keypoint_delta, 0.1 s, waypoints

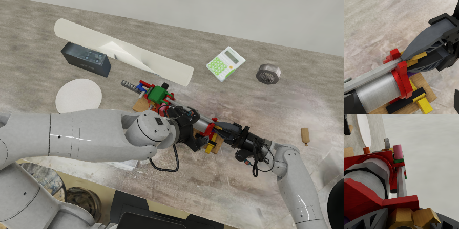R 170 811 298, -87 0 48, 8 -99 14, 25. L 82 719 259, 57 74 35, 53 -1 -85, 89. Camera 965, 0 92 39, 100 0 0

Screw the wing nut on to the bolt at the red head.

R501501499503474504499524497 L501500500503501498496501504
